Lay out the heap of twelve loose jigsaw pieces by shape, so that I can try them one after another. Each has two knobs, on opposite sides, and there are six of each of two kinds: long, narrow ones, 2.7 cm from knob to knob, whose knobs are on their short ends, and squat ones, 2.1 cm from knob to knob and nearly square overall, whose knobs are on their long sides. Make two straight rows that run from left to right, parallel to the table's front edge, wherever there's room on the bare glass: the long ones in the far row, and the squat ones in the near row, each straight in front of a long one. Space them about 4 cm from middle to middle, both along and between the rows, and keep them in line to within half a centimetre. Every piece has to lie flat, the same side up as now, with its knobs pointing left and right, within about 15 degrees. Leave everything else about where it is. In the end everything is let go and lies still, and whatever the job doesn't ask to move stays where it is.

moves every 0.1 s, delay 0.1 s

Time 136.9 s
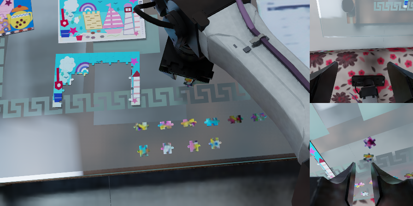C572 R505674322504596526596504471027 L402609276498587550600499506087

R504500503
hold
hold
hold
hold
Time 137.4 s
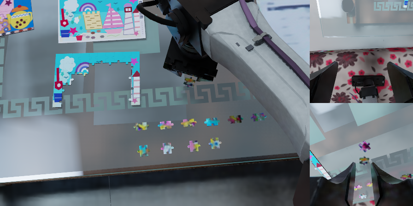C572 R507675323506596527595503470027 L402609276498587550600499506087

R498505497498500500500
R498509495497500499500
R499513495497500499500
R499514494497500498500
R499510495
R499509495
R499507496
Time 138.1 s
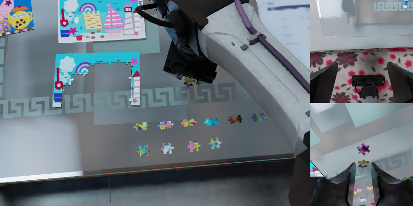C572 R507677323508597525595501469027 L402609276498587550600499506087

R498507496
R498507496
R498506496
R498506496
R498506496
R499506496
R500505497
R500504498
R499502499
R499502499
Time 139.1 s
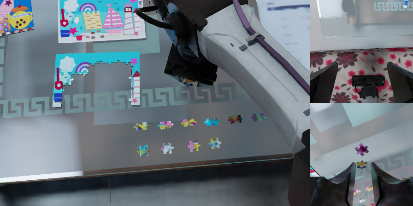C572 R508679322508597524595500469027 L402609276498587550600499506087

R499502498
R500502498
R500502498
R500502498
R500502498
R500502498
R500502498
R500502498
R500502498499500500482
R500502498499500500482
R500502498499499500490
R499502498499499500495
R499502498499499500495
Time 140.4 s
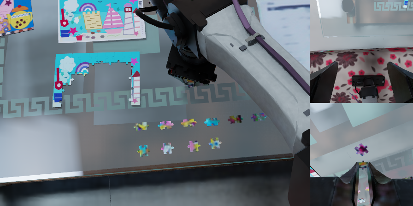C572 R508679322509597524595499469015 L402609276498587550600499506087

R499502498499499500495
R499497499500499501505
R498491500501499502500
R498483501503499503500
R497475502504499503500
R497476502504499503500
R496476504505499504500
R496476504505499504500
R497476504504500504500
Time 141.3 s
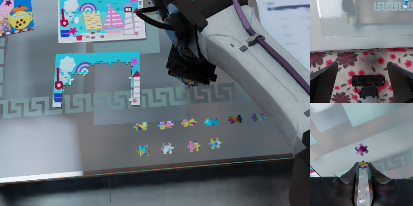C572 R508679322508597524595500469015 L402609276498587550600499506087

R496476504504499504500
R496476504504499504500
R496476504504499503500
R497478503504500503500
R497484502503500503500
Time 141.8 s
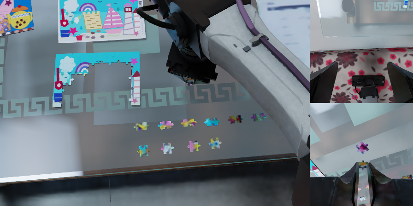C572 R507676322507596526595502469015 L402609276498587550600499506087

R498491501
R498498501
R499502500
R499503500
R500503500
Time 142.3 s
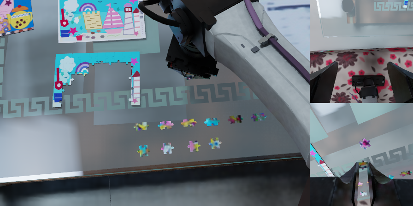C572 R507672323505596529595504469015 L402609276498587550600499506087

R500503500
R500503500
R500503500
R500503500
R501503500
R501503500
R500491499503487501500
R500479499507474502500
R501476494509456502500
R501472494513443503500
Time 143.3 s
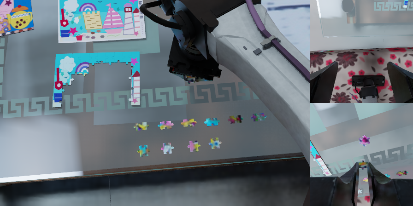C572 R507671320501596528598504482015 L402609276498587550600499506087

R504477490513437502500
R509485487512435500500
R514493483511435498500
R516497480511435497500
R516498478511436497500
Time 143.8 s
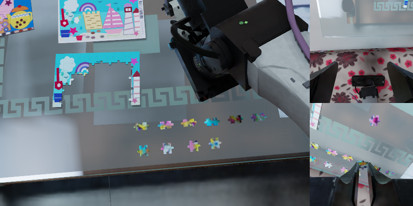C572 R513665310479594526581502559015 L402609276498587550600499506087

R515497478512436498500
R514498480511440498500
R515500480511443498500
R514504481509450497500
R514507479506455496500
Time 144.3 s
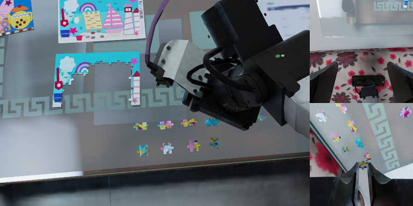C572 R519665301469594516529494596015 L402609276498587550600499506087

R513515481501467496500
R512522481497478495500
R511527483494487495500
R509530485492493495500
R508532487490496496500
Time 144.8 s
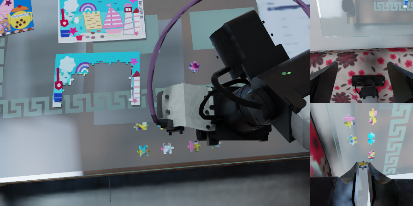C572 R522669296470595508496490599015 L402609276498587550600499506087

R508535486489498495500
R507528487491498496500
R507520488493499498500
R506515489494499498500
R506514489495499499500
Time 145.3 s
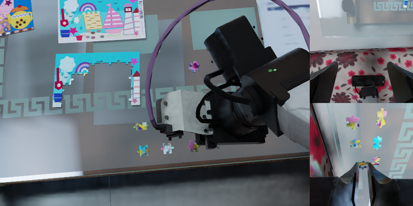C572 R522675295473596502493496600015 L402609276498587550600499506087

R506514489495499499500
R506514489495499499500
R504511493496500499500
R502507497
R501503498
hold
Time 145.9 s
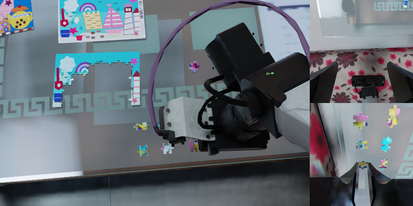C572 R524678293475597498493500600015 L402609276498587550600499506087

hold
hold
hold
R500499501500500500514
R499499501500500500512
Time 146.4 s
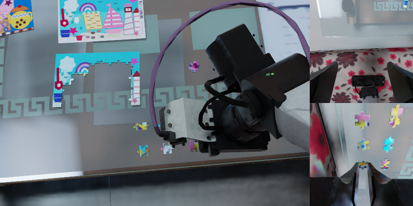C572 R524678292475597497493501600017 L402609276498587550600499506087

R500499501500500500508
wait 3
R498490503503500502500
R497481505506500503500
R497473506508500504500
R496466508511500505500
R494469510509498506500
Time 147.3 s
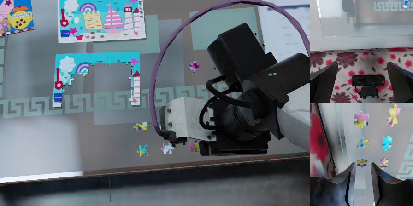C572 R524676293473596500493498600027 L402609276498587550600499506087

R493478511506497506500
R491486513502494506500
R489488515501493506500
R486491518499492506500
R486496517498491505500
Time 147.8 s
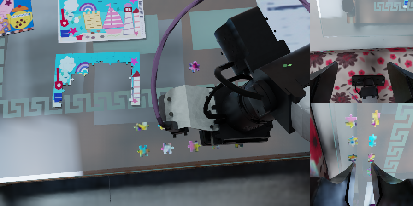C572 R521670298467594503488493599027 L402609276498587550600499506087

R487497518497491505500
R487497519497491505500
R487496520497491506500
R487496520497491506500
R487496519496491505500
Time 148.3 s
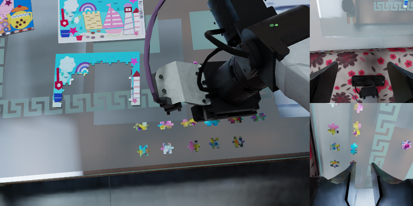C572 R516670308460592496478494597027 L402609276498587550600499506087

R487496518496492505500
R487497517495492505500
R488498515495492505500
R489498515495493504500
R490498513495493504500
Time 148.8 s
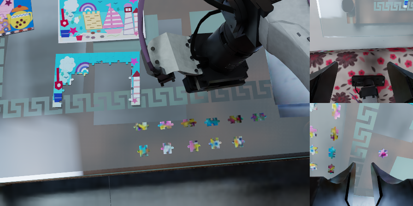C572 R511670317456589491471495595027 L402609276498587550600499506087

R491499511495494504500
R492500510495494503500
R492504512497496503500
R492507516498497502500
R495511507497498501500
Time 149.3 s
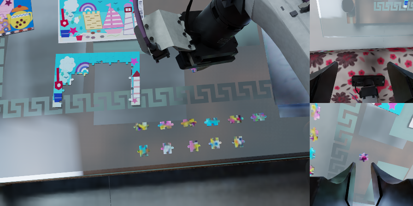C572 R507670326452587488465494593027 L402609276498587550600499506087

R498512501496499500500
R501509493495500500500
R500504494496500500500
R499503495497500500500
R500503495
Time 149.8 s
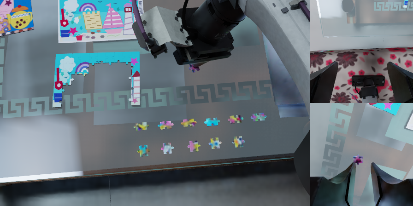C572 R507673328452587487464495593027 L402609276498587550600499506087

R499503496
R499503496
R499503496
R499502497
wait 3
R500504499499500500500
R501509497498500499500
R501513497497500499500
R502516496496500498500
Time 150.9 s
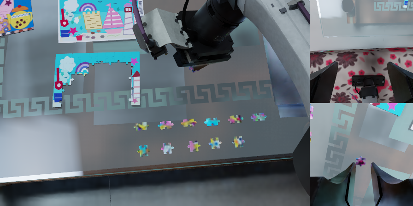C572 R507674327452587484464497593027 L402609276498587550600499506087

R502516496496500498500
R501512497497500499500
R501506498
R501503499
R501503499
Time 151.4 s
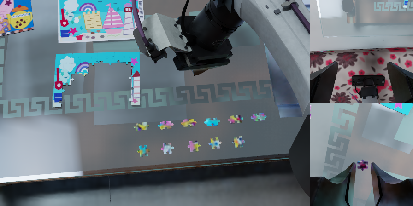C572 R507678326453586482464500593027 L402609276498587550600499506087

R501503499
R501503499
R501503499
R501503499
R501503499
R501503499
R501503499
R501503499
R501503499
R501503499
R501503499
R501503499
R501503499
R501503499
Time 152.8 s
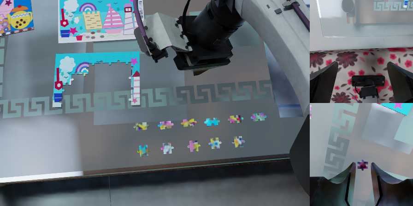C572 R507678326452586482464500593027 L402609276498587550600499506087

R501504499
R501505499
R501504499499499498482
R501505499499499498482
R501504498499500498490
R502504497499500497495
R502504497499500498495
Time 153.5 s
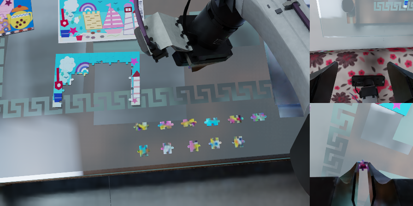C572 R507678327452586482464499593015 L402609276498587550600499506087

R502504497499500498495
R501499498500500498505
R501493499501500499500
R500485500503500499500
R500478501505500500500
R500478501505500500500
R500478501504500500500
R500478502505500500500
R500478503505500500500
R500478502505500500500
R500478503505500500500
R500479503505500500500
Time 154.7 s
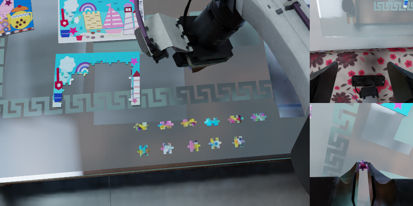C572 R507678326452586482464499593015 L402609276498587550600499506087

R500480504505500500500
R499481504504500501500
R499487504503500501500
R498493504
R498498503
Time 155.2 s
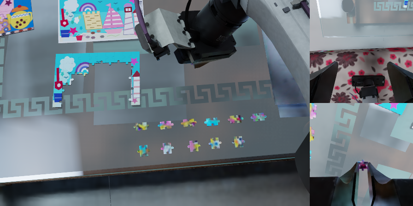C572 R507673327452586484464497593015 L402609276498587550600499506087

R499499502
R499500502
R499500502
hold
hold
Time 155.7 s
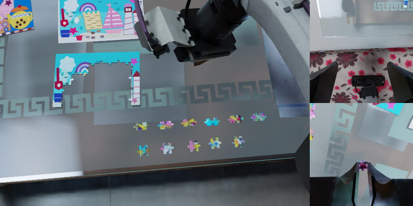C572 R507672327452586485464496593015 L402609276498587550600499506087

R500503500
R500502500
R500503500
R500502500
R500502500
R501490501504502502500
R502478501508503503500
R504474501510504504500
R503471505513505505500
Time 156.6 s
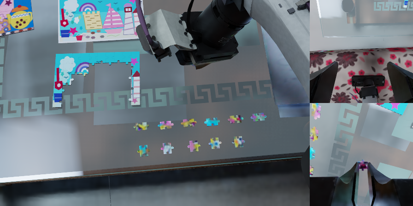C572 R508669325451586487465494593015 L402609276498587550600499506087

R507480502511506505500
R511492497507506503500
R515498494505507503500
R517498493505508502500
R519497490505508502500
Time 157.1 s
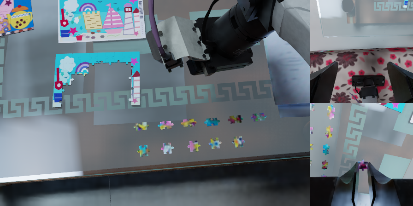C572 R512664319449586494470489595015 L402609276498587550600499506087

R519495490506508503500
R520496489506508503500
R521498489505508502500
R520500488505508502500
R519502487504508502500
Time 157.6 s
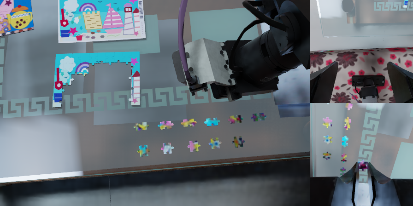C572 R520662310448585499478488597015 L402609276498587550600499506087

R519503486504507502500
R519503488504507502500
R519504489504507501500
R518506489503507501500
R516508490502506501500
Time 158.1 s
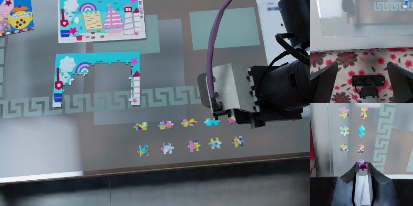C572 R528663301447585503485487598015 L402609276498587550600499506087

R515510490501506500500
R513518490498505500500
R512524490495504499500
R510529493494503498500
R506531496493503498500
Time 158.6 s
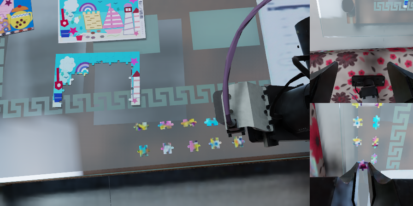C572 R533667295448585502490491599015 L402609276498587550600499506087

R505534497492502498500
R505536496491502498500
R504528497493502498500
R504520498496502499500
R504515499497502499500
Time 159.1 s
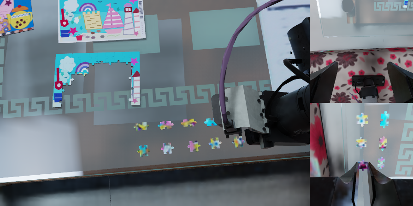C572 R533674294450586497491498600015 L402609276498587550600499506087

R504514499
R504514499
R504514499
R503512499
R502508499
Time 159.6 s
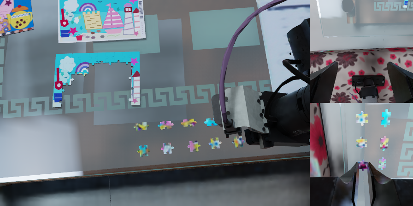C572 R534677294450587496492500600015 L402609276498587550600499506087

R501503500
hold
hold
hold
hold
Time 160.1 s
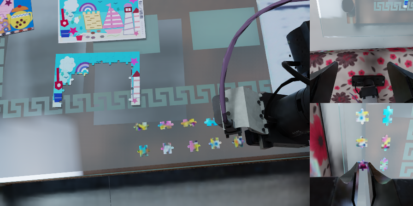C572 R534677294450587496492500600015 L402609276498587550600499506087

R500500500500500500514
R500500500500500500512
R500500500500500500508
hold
hold
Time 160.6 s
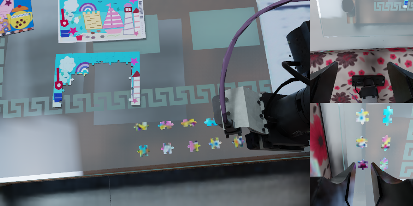C572 R534677294450587496492500600027 L402609276498587550600499506087

hold
R499491502503500501500
R499482504507500502500
R499474505509500502500
R498466507512500503500
R510449501510513500505
R523438493507527498505
R541435476498544494512
R553441461488556491509
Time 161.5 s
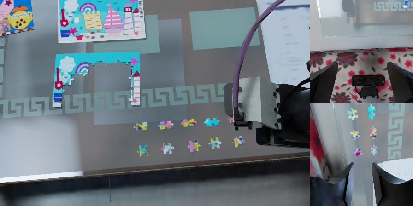C572 R538663295451586513507489599033 L402609276498587550600499506087

R554453460484556493510
R551458467485552494505
R540465486491539496500
R530471500496528498500
R517482502498516499500
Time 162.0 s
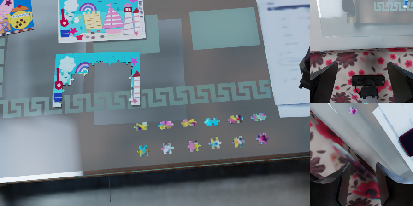C572 R558647287471592527566499575044 L402609276498587550600499506087

R508490501498508499500
R502495499497503499500
R501495500
R501493502
R501491502
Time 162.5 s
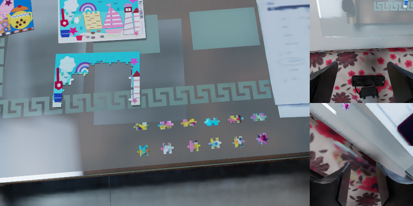C572 R560647287473593525571502571044 L402609276498587550600499506087

R501490502
R501490502
R501490502
R501490502
R501492502
R500495501
R500498499
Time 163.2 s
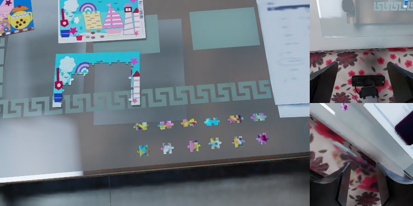C572 R560645287473593526571500571044 L402609276498587550600499506087

hold
hold
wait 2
R487505505502495499500
R475511509504489498500
R456520515506480497492
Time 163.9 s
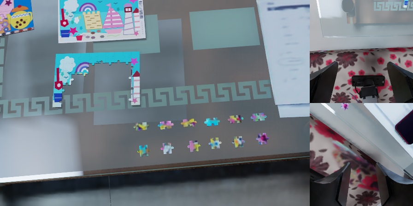C572 R558645287474593525568500573044 L402609276498587550600499506087

R444529520507474497492
R435540518505470496488
R431545515504467496493
R430546511503465495491
R430547508502464495495
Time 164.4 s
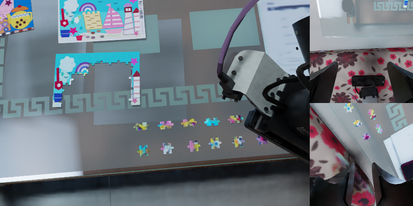C572 R532657290469594515536497593029 L402609276498587550600499506087

R435542507502467496500
R437534510503469498500
R444521513506475500500
R450515512506480501500
R469514508503487501500
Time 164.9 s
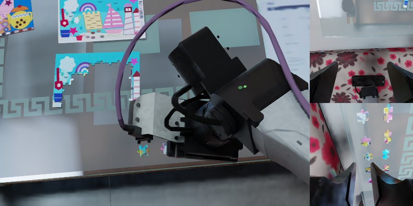C572 R511670289472596502503499600026 L402609276498587550600499506087

R484515506501492500500
R493513504501495500500
R495509504501496500500
R495507504502497501500
R495506504502497501500
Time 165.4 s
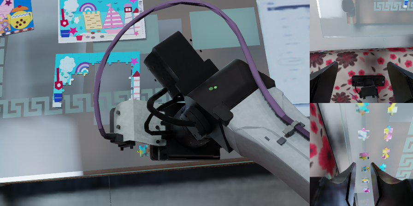C572 R506673290472596500496498600026 L402609276498587550600499506087

R495506504502497501500
R495506504502497501500
R496506503
R497506501
R499504499
R500503498
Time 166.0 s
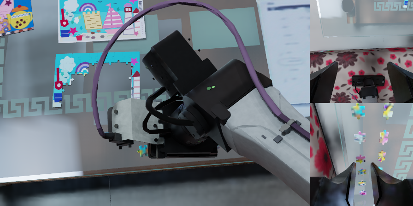C572 R505674292471596502494496600026 L402609276498587550600499506087

R500503497
R501503496
R502503496
R502502497
R502501498
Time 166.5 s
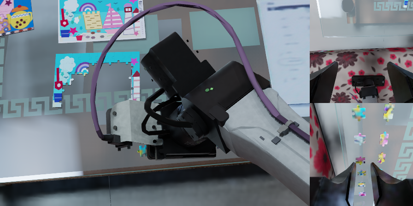C572 R504674292471596502493496600026 L402609276498587550600499506087

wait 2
R502505499498501499500
R504509499497501498500
R504513498496501497500
R504513498496501497500
R503509499497501498500
